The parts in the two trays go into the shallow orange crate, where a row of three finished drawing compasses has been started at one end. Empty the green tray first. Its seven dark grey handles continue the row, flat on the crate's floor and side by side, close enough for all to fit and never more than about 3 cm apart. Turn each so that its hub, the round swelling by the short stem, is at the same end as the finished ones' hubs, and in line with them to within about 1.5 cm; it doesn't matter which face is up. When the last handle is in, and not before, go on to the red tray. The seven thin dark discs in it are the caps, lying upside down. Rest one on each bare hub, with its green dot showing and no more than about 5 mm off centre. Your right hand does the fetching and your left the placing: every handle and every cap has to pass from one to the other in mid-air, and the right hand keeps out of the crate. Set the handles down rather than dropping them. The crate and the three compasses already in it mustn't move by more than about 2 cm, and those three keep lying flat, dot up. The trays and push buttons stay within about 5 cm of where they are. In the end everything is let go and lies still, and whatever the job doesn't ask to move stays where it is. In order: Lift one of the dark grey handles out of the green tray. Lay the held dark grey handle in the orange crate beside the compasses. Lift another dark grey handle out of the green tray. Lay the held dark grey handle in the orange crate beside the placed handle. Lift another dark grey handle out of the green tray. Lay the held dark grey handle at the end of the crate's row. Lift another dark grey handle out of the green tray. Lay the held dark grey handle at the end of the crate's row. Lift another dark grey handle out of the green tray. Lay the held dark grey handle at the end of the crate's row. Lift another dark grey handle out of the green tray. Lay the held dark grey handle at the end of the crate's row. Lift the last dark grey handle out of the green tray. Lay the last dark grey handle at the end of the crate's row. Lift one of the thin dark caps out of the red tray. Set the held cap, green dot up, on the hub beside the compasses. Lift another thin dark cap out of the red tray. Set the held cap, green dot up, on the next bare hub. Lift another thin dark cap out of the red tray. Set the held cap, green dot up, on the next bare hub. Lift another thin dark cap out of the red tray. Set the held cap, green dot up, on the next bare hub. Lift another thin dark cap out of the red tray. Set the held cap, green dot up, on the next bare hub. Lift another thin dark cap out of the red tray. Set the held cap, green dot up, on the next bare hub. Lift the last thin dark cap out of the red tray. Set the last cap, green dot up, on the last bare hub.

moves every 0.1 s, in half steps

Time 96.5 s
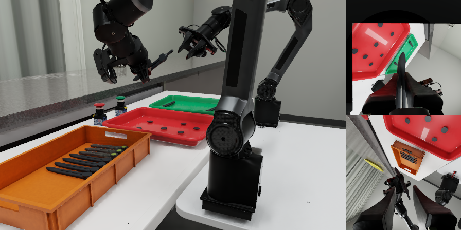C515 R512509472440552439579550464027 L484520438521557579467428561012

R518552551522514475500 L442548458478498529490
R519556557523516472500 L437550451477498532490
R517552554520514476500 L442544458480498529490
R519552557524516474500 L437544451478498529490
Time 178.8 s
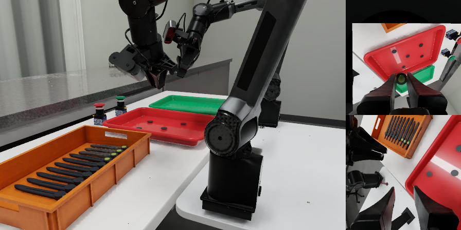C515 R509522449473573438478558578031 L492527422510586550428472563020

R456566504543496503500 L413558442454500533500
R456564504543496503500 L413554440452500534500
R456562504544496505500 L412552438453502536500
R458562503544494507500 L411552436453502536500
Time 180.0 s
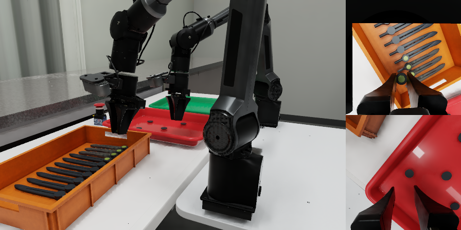C515 R506555443494598483470515594031 L470551400485598491432496573020

R466500508515494520500 L455524472477516523500
R465494509513494520500 L459522476479518522500
R467492510513494520500 L462520477481518521500
R467488510511494521500 L464516479483518521500
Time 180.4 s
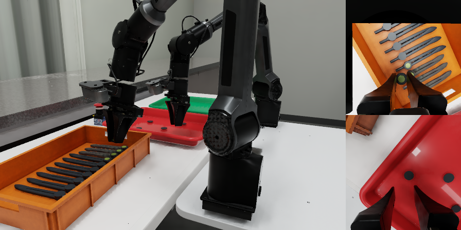C515 R506559443495599488469510595031 L469555398481597485433498574020

R467486510511492521500 L465512480484518518500
R467486510511492521500 L466512482484518518500
R467486510511492521500 L466512482484518518500
R469486509509492520500 L466512482484518518500
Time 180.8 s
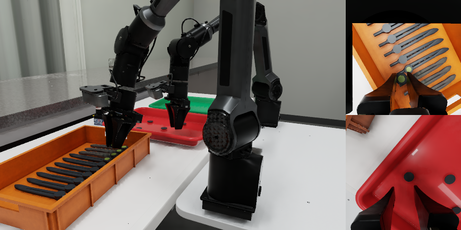C515 R506561442495600492468506595031 L468558397479596481433500575020

R467480510507494521500 L468504486487518515500
R467476510505494522500 L470498487489520514500
R467474510505494522500 L471494489490520513500
R468474512505494522500 L471494489491520515500
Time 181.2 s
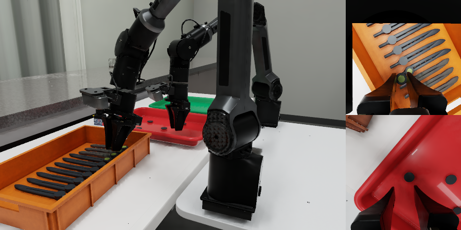C515 R506562442496600493468506595031 L468559397478596480433500575020

R468474512505494522500 L471494489491518515500
R468474512505494522500 L471494489490518513500
R472474510504494518500 L474492490492516512500
R479478507502494514500 L479492492493514510500
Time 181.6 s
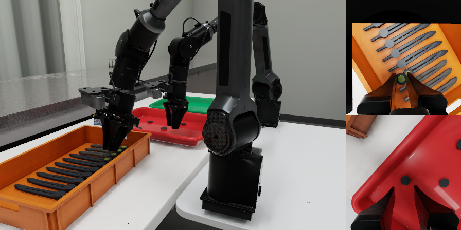C515 R503560443490599494466502594031 L466559397474595480437500578020

R488486503501496508500 L483494492494510507500
R492492501 L489494494495506504500
R496498502 L494496496
L497496497
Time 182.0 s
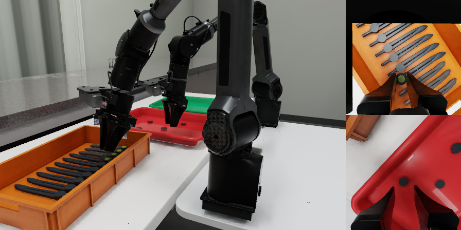C515 R502559444487599495465500594031 L464559396472594479440500580020

hold
hold
hold
R500508500 L494506496
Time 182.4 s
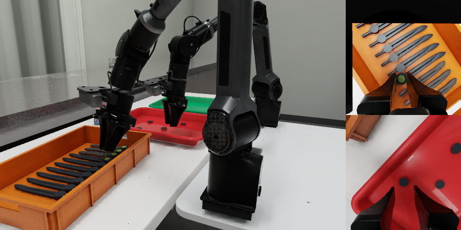C515 R502559444487599495465501594031 L464559396472593479440500580020

R500518500 L490512491
R500528500 L486518489
R503540503 L485526487
R506546504 L488528488
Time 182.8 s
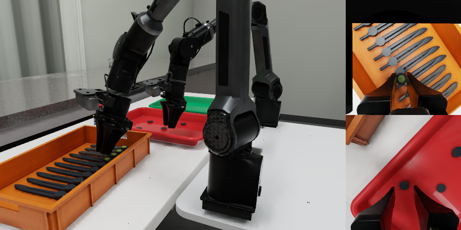C515 R501561443485599493465501594031 L462560395471593479440499580020

R509546505 L491528489
R509536505 L494522492
R509532505 L498520495
R509534505 L501520497
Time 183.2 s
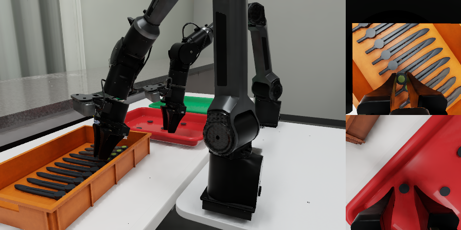C515 R500564443485599493465501594031 L461563394471593479441500581020

R509532505 L501518497
R511532504 L501518497
R511530504 L501518497
R511528504 L502518499
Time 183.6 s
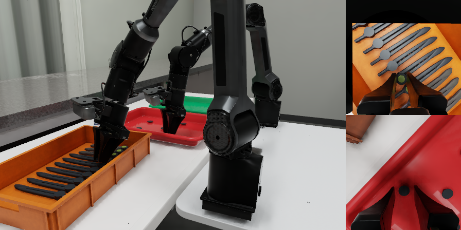C515 R500566443485599493465501594031 L461565393471593479441500581020

R511528504 L502516499
R511524504 L502512499
R511522504 L503510497
R511520504 L503508497
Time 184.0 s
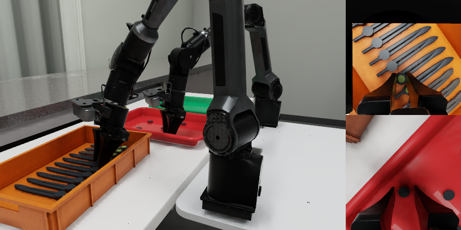C515 R500567443485599493465501594031 L461566394471593479441500581020

R511518504 L503508497
R511518506 L502506499
R511518506 L502504499
R511514504500500496483 L502502499500498500514
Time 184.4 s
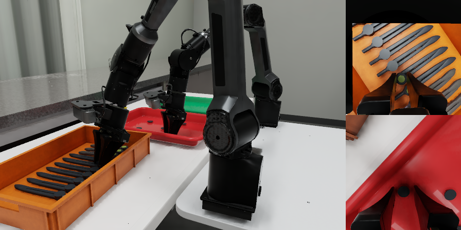C515 R501568443486599494465501594027 L461566393471593479440500580022

R505510502499500498483 L502502499500500500506
R505508502499500498492
R505508502501500497495
R505508502501500497495
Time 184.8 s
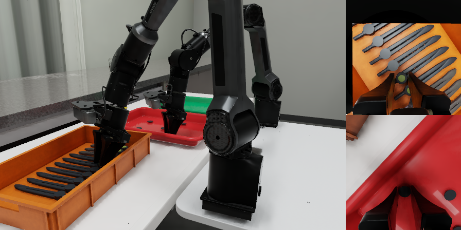C515 R501568444485599494465501594020 L461567393471593479440500580026

R504506500501502497495
R504506500501500497505
R504506500
R504506500
R504506500
R504506500
R503504501
R503504501
R503504501
R503504501
R503504501
R503504501
R503504501
R503504501
R503504501
R503490501499502498500 L500482500
R503476501 L500466500
R502458504489504500500 L502436505504498500500
R499438507479506503500 L504412514510494498500
R496412511467508506500 L516398532525492491500
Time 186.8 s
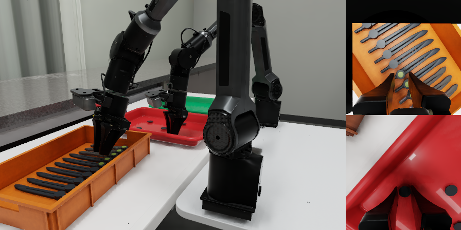C515 R503567445489599490467506594020 L462557394472594481440498580026

R487390510459510511500 L528396544536492487500
R486378508454512516500 L541406554542494482500
R490376507454512516500 L547414558546496480500
R496376506453512516500 L551426561547498477506
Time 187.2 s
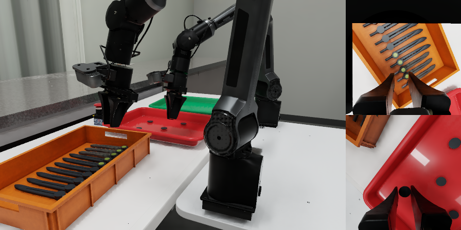C515 R503553447484594469473526593020 L468543401482598499436489576027

R499374507453512518500 L552432564548498479506
R503374507453512518500 L552436569549498478500
R507374506452512519500 L553438571550498480500
R511376504452512519500 L554438573552498479500
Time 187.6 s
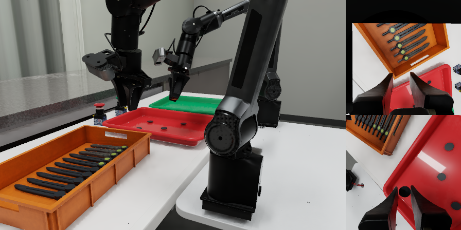C515 R504538449476584451478545587020 L477535408494598521433481572031

R512376503452512519500 L554438574552496479500
R517376504451512517500 L556438574553496477500
R519376505451512517500 L560440572552496475500
R523376503449512518500 L560440572552496475500
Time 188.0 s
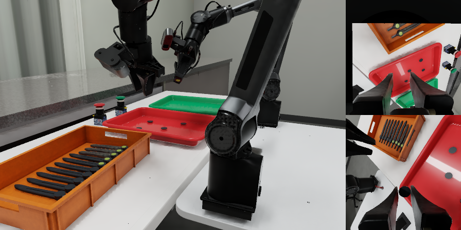C515 R507524452467569436481561577020 L486527416504590542431472566031

R524376500449512518500 L560436572554496474500
R526378495448510521500 L558432573555496471500
R525378491448510521500 L557428571555494471500
R523380483448508521500 L555422570557494471500
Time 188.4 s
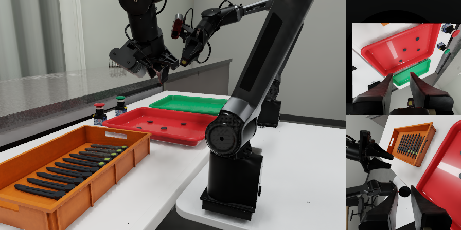C515 R512511453457551426482575563020 L495520424513578561427466559031

R521380478446508521500 L553418566556494469500
R517384469445506520500 L548412564558496468500
R513388464443504520500 L545408563558494468500
R505396461447502519500 L545404559558496468500
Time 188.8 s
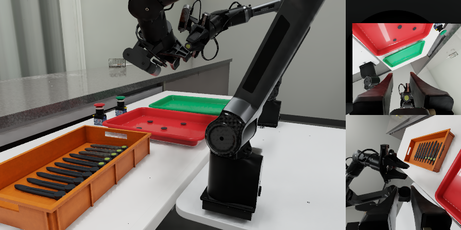C515 R514500449450531419479587546020 L502512431520560578422462550031

R501406458451500517500 L542402556557496466500
R498422470463500514500 L531420545545496474500
R496436482474500511500 L527422541543498474500
R499444492481500511500 L524424535541498473500
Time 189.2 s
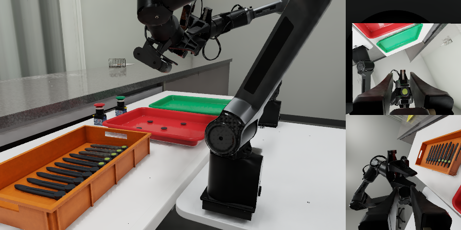C515 R514496446448519417478591535020 L507505435524544586419461543031

R501450493485498511500 L522424534541496473500
R503450492485498511500 L518428531535496476500
R503450492485496511500 L513432529533496477500
R504456494487496510500 L509436525530496478500
